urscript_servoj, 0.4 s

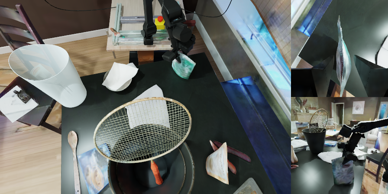R joints 25 81 66 -52 -14 -13, 274 178 168, 24 39 -89, 68 -72 -13, 41. Camera 826 -6 834, -44 -2 -90, 1 100 -2
servoj([0.4441, 1.4217, 1.1531, -0.8994, -0.2509, -0.2317])
rq_move(133)

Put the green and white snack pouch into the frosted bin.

servoj([0.3975, 1.1563, 0.8008, -0.5068, -0.3276, -0.1984])
rq_move(130)
